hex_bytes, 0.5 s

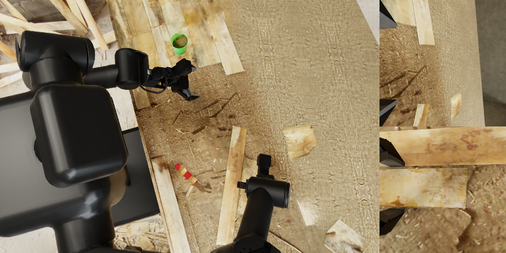R 252 1057 -46, -7 100 1, 98 7 -17, 72. L 38 912 363, 81 58 11, 12 2 -99, 107. Camera 1064, 0 98 20, 100 0 0

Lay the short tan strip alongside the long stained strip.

80477C80C800800800558800800800800800800000
